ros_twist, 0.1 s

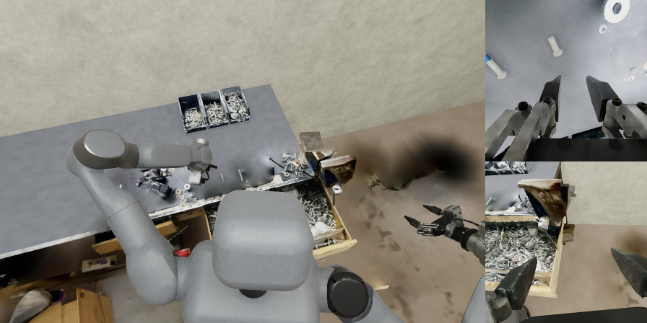R 304 -565 233, 69 41 -59, 51 -86 0, 88. L 509 236 53, 32 12 -94, 3 99 13, 30. Camera -120 31 1181, 52 1 -85, 6 -100 2

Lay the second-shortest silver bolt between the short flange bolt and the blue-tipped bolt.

right_twist: {linear: {x: 0.000, y: 0.000, z: 0.000}, angular: {x: 0.00, y: 0.00, z: 0.00}}
right_gripper: {position: 0.088}
left_twist: {linear: {x: 0.061, y: 0.052, z: 0.018}, angular: {x: 0.22, y: 0.11, z: -0.64}}
left_gripper: {position: 0.031}
